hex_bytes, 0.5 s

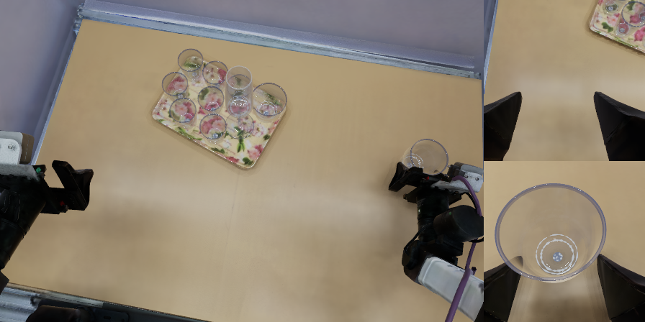R 422 713 158, 23 26 94, 97 1 -24, 83. L -322 548 120, 6 52 85, 100 0 -8, 82. Camera 757, 0 97 24, 100 0 0

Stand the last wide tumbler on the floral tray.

7DF7FB8C080080080001980080080080080080000B
